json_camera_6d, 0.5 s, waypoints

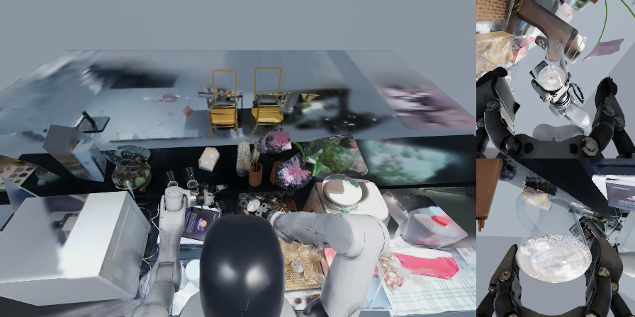R 63 220 1017, -55 -19 82, -62 75 -24, 82. L -58 185 1044, 95 -1 31, 10 -94 -33, 99. Camera 1196, -1 -68 -73
{"right": {"position": [0.063, 0.220, 1.017], "rotation": [0.569, 0.633, 0.525, -0.615, 0.751, -0.238], "gripper": 0.082}, "left": {"position": [-0.058, 0.185, 1.044], "rotation": [-0.295, -0.347, 0.890, 0.103, -0.938, -0.331], "gripper": 0.099}}

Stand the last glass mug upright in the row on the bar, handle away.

{"right": {"position": [0.033, 0.210, 1.026], "rotation": [0.578, 0.535, 0.616, -0.538, 0.818, -0.206], "gripper": 0.041}, "left": {"position": [-0.057, 0.203, 1.044], "rotation": [-0.220, -0.261, 0.940, 0.022, -0.965, -0.263], "gripper": 0.100}}
